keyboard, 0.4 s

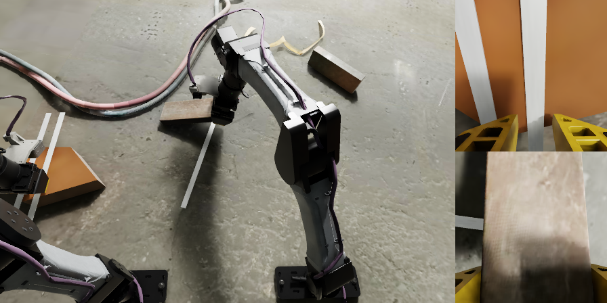R 3 618 439, -25 96 8, 10 -5 99, 71. L -445 622 194, 0 100 0, 100 0 2, 26. Camera 702, 4 90 43, 100 -4 0

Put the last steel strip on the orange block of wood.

R> x19 L> d33 r28 w5 e1
